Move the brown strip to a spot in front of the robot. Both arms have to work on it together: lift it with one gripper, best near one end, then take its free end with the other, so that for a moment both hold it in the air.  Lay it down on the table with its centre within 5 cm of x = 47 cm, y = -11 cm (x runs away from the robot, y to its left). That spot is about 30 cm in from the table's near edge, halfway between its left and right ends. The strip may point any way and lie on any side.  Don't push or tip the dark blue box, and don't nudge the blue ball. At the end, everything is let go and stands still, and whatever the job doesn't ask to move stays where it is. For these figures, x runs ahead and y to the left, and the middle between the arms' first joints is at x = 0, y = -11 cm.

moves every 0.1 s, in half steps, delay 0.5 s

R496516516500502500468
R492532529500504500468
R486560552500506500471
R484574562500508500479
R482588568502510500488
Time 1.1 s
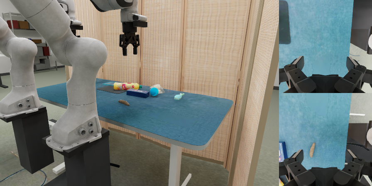C516 R486528499502600499447500415085e419445400 L383528569501600499444500417085e317445471

R482596566502512502500
R485602558502512502500
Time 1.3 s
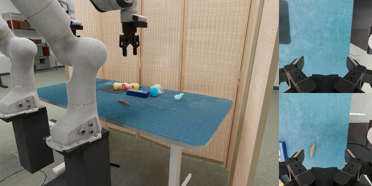C516 R485529500502600499446500416078e420445401 L383528569501600499444500417085e317445471

R488604553500510500500
R489608543500510500500
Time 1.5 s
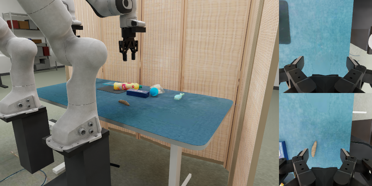C516 R483536505502600499444500417060e423442406 L383528569501600499444500417085e317445471

R491612535502510500500
R498604524502510500500
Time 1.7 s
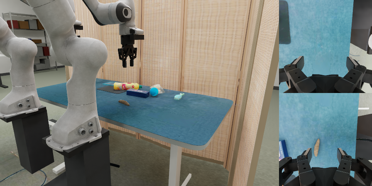C516 R481546512501600499441500420052e427439415 L383528569501600499444500417085e317445471

R502592516502508498500
R501564508500506498500
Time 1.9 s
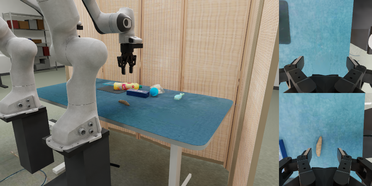C516 R480557518500600499437499422052e433437424 L383528569501600499444500417085e317445471

R501546506
R502520502
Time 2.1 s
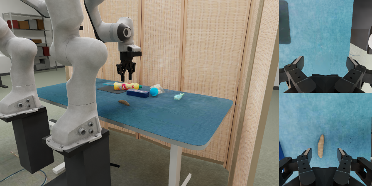C516 R478568522500600499435499424052e439437435 L383528569501600499444500417085e317445471

R504504503
R502498502
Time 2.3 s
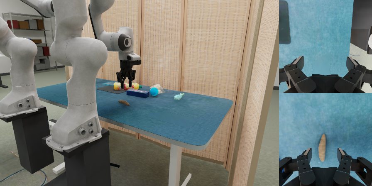C516 R478579524499600500432499427052e444438444 L383528569501600499444500417085e317445471

hold
hold
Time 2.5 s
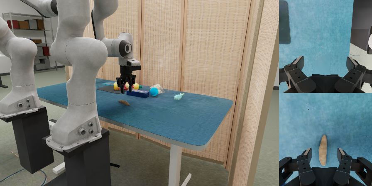C516 R478585524500600500431500428052e448439450 L383528569501600499444500417085e317445471

hold
R502518500500502500500
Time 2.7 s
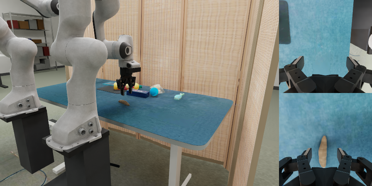C516 R478587524500600500431500428052e449440452 L383528569501600499444500417085e317445471

R504536501
R504558503
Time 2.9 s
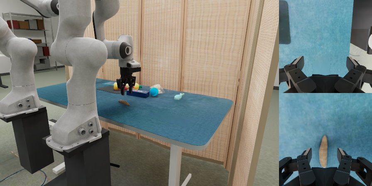C516 R478587525500600500431500428052e449440452 L383528569501600499444500417085e317445471

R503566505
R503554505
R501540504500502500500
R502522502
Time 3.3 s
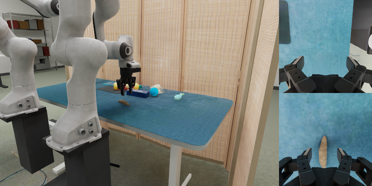C516 R478589524500600500430500428052e450441453 L383528569501600499444500417085e317445471

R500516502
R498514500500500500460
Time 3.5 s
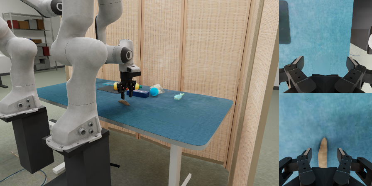C516 R478595524500600500430500429052e454443458 L383528569501600499444500417085e317445471

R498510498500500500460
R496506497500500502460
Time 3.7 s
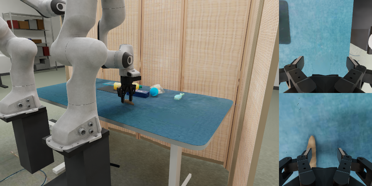C516 R478600524500600500430500429052e457445463 L383528569501600499444500417085e317445471

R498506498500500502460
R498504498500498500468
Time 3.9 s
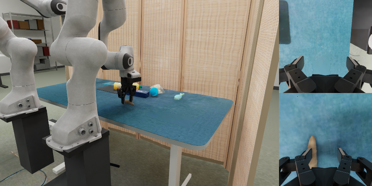C516 R478602525500600500429500429052e458446465 L383528569501600499444500417085e317445471

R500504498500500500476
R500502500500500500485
